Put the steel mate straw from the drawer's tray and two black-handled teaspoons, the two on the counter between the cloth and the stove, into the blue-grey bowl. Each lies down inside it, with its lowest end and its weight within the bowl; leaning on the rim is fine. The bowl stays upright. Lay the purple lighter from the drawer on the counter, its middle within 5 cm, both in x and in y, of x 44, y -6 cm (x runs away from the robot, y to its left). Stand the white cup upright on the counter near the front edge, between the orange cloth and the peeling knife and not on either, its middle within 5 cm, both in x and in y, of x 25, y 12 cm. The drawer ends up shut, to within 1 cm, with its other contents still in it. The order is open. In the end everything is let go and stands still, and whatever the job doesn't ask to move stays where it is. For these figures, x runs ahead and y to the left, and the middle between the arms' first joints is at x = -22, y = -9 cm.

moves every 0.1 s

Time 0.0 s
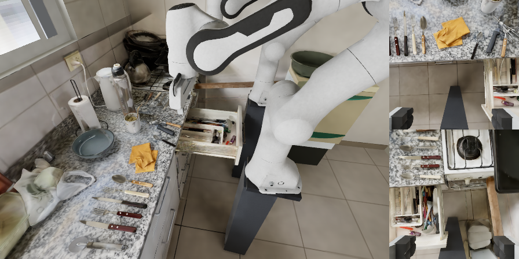C541 R527592539499600502525498597079e640510509 L490593389499600499523501597079e604510362

R487507500499493501494 L499491501
R473514501499487502495 L499482501
R470517501498485502500 L499480501
R463525502497482500496 L501484501
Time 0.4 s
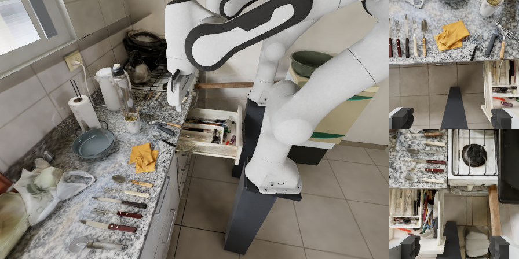C541 R522593539494600503515498599070e637508511 L489590390498600499523501597078e604510362

R458528503496480500500 L503489501
R460525503496482499500 L504494501
R457527503496482499500 L504497502
R455528503496480500500 L504498502
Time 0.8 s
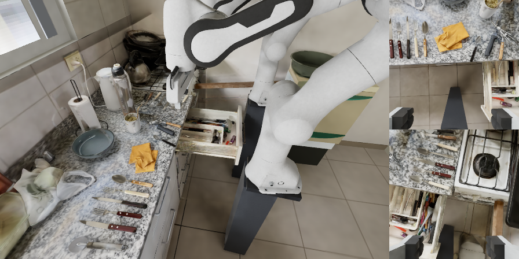C541 R512599539492600500497500600063e625505516 L488588390498600499523501597078e604510362

R460524503497483500500 L504498502
R458526503497482500495 L503500504500501499495
R456527503497480501495 L501502506500502499495
R461523502497482501500 L500503507
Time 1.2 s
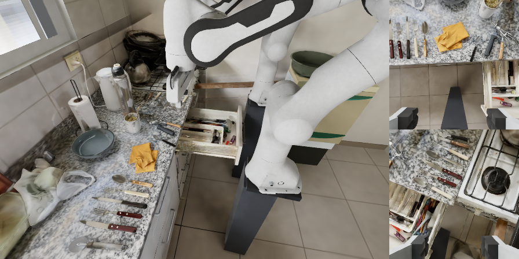C541 R502605540491599496478502598054e611503519 L489588390498600499523501597070e603510362

R460525503497482501500 L495516512500505499493
R459526503497482501500 L490529517500507498491
R460525503497483501500 L486537519500508498494
R459526504498482501493 L483547521500509497496
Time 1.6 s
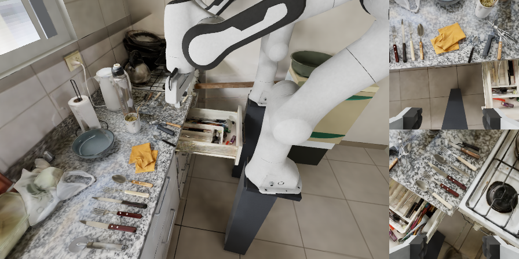C541 R492610540489599492461503592055e599503521 L487592394497600499528502596059e600508362

R458527504498482501493 L481552521500509497492
R459526504498482501495 L482550520501508497500
R458527504498482501500 L482551520501508497496
R457528504498481502496 L482551521501508497491
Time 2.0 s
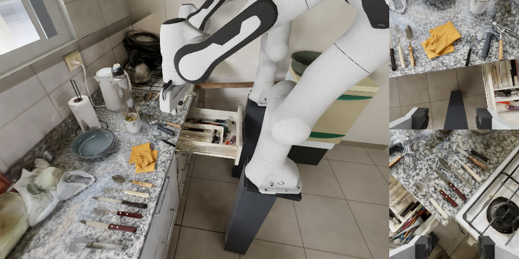C541 R482616540489599488445504584047e586506522 L483605399497600499534502594041e588505365

R458527504498482502500 L483548520501508497500
R457528503498482502493 L483549521501508497500
R456528503498481502500 L482550522501508497500
R458527502498482502500 L481547521501507498500
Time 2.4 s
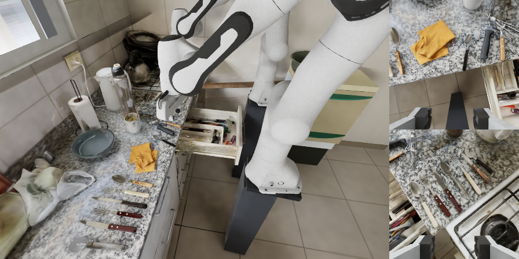C541 R471621541489598485431503572040e574510523 L479617404498600499540502592042e574503370

R458527502497481502495 L480548522501507498500
R458528502497481502495 L479550522501507497500
R460527503497482501500 L480548521501507497500
R460527503496481501500 L479550522500506497500
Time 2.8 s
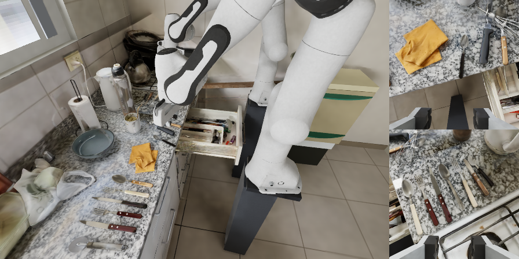C541 R461627542489598482419501558032e564516524 L475628409498600500545501589042e560504375

R459527502496481501500 L479551522500506498500
R460526502495482501500 L480549521500506498500
R460527501495481501493 L480551520500507499500
R459529500495481501493 L480552520500508499500
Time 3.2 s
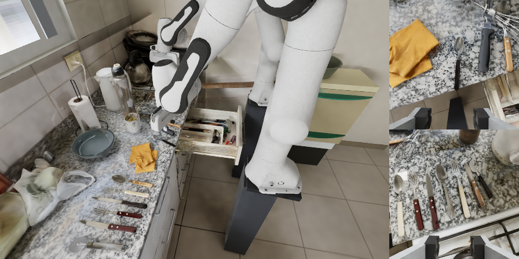C541 R451633542491597479409500543025e554523527 L471640415499600500548500588042e546507380

R461528499495482501495 L480550518500508499500
R459531498496485501505 L483551516499507499500
R458534497496487501500 L484552513499505499500
R460533497497489500500 L487548511499504499500
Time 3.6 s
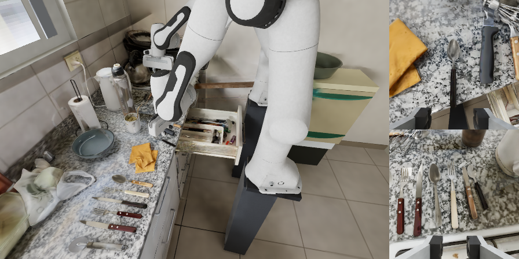C541 R441640541492597475404499529024e546532530 L468652419500600501553500585042e534513385

R460535496497492500500 L490536507
R460536496498495499500 L492525503
R462535496499497499500 L493514501
R470529498499497499500 L494508499
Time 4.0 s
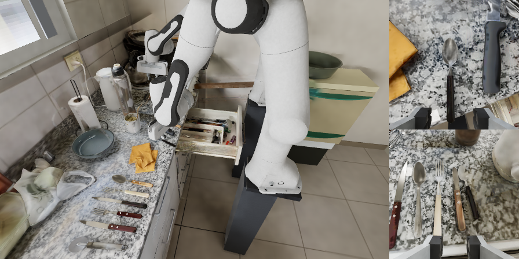C541 R431648539492596473403499526024e538543531 L466658421501600501553499585042e528517388

R474526498 L495506499
R478523498 L497507498
R480520497 L498507499
R482518497 L498507500
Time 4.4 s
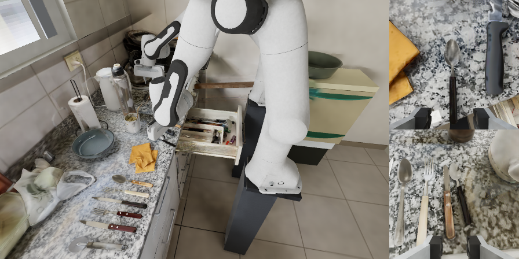C541 R425653538492596472403499524024e534551531 L466658420500600500554500584042e527517388

R485517497 L499506501
R487516497 L499503501
R489515498
R490514498
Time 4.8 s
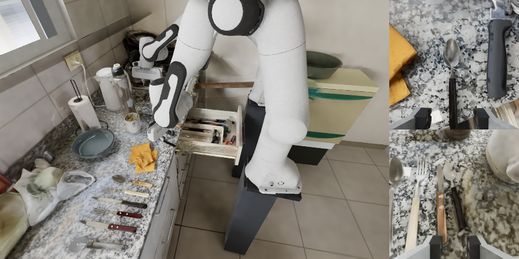C541 R422656538492596472403499524024e532555531 L465660420501600500555500584042e526518389

R490514498 L500498500
R491513498 L501498500
R493511499
R495509499
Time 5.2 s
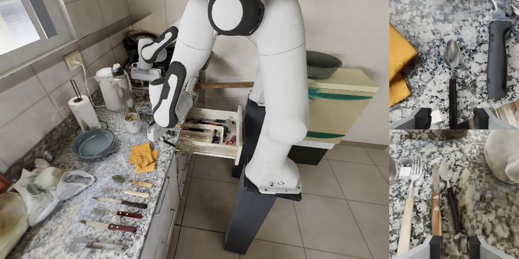C541 R420658537492596472403499524024e531559531 L465660421500600500554500584042e526518389

R497507500
R498506500
R498506500
R498505500
